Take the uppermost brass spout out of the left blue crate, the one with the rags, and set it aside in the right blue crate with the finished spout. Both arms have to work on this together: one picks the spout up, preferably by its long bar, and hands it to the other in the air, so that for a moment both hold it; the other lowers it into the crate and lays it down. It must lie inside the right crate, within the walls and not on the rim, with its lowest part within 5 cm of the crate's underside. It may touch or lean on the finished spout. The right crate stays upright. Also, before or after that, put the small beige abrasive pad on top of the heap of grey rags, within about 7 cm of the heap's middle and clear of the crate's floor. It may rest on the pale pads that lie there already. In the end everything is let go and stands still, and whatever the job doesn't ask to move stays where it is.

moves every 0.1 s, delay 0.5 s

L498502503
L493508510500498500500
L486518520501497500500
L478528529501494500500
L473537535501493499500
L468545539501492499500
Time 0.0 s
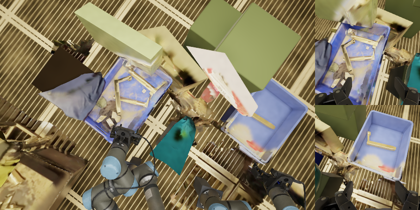C587 R643755189516589543596497471087 L465751240512588546596502472087

L466553539502491499500
L466558537503490500500
L467562533503489499500
L469564528502490499500
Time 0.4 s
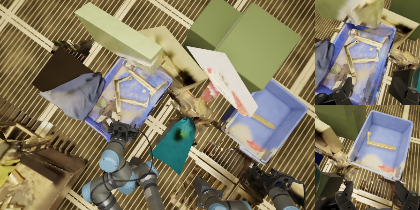C587 R643755189516589543596497471087 L459760249509587548597502478087

L472564521502490499500
L476562514502490499500
L480557508503490499500
L484551504503491499500
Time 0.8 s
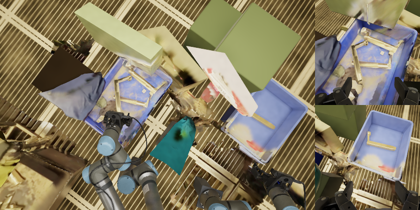C587 R643755189516589543596497471087 L446780263503586552599502490087

L488543501502492499500
L491535498502494499500
L494526497501495500500
L496516497501497500500
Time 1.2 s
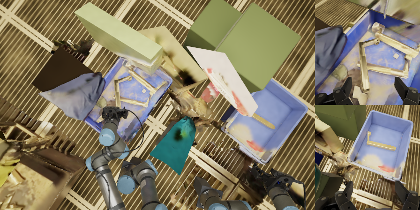C587 R643755189516589543596497471087 L437803269498584554600501502087

L499507499
hold
hold
hold
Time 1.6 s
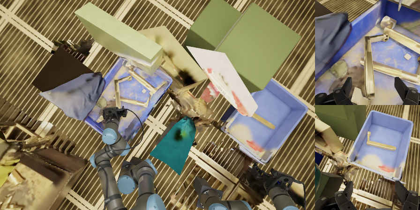C587 R643755189516589543596497471087 L433816268494582556599500511087

hold
L498509507
L495529520
L493549529
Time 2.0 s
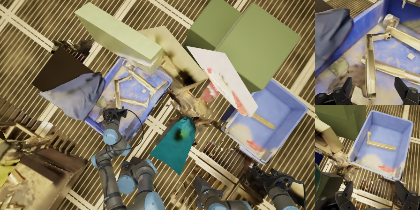C587 R643755189516589543596497471087 L433818268493582556599500512087

L495547526
L498525513
L500506505
L500498501
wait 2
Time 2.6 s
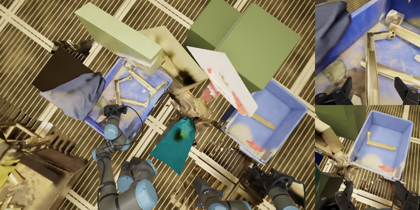C587 R643755189516589543596497471087 L431832276493582556599500512087

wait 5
L499504503500499500486
L499508506500499500486
L499512508500500500473
L500512507500500500486
L499512507500500500477
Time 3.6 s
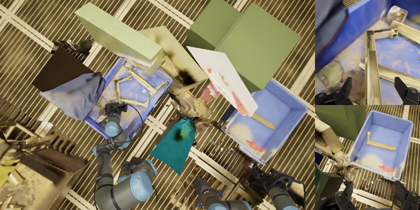C587 R643755189516589543596497471087 L431833277493582556599500512087

L500512507500500500490
L499512508500500500491
L500512508
L500509505500500500460
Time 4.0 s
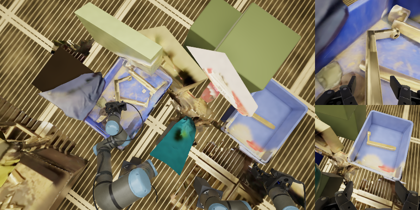C587 R643755189516589543596497471087 L431836279493582556599500513059

L501506502500500500460
L501502500500500500460
L501502500499500499468
L501502499499500499470
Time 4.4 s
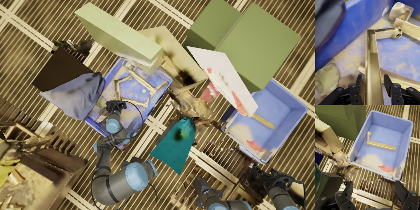C587 R643755189516589543596497471087 L430840282492582557599500513049

L501502499499500499470
L500501499500500500470
hold
L500498501
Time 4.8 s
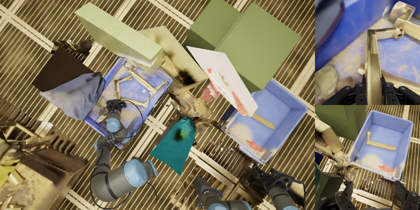C587 R643755189516589543596497471087 L430841283492582557599500513029

L500494502
L500485505
L499476508
L501465506
L503459502
L507450494501502500490
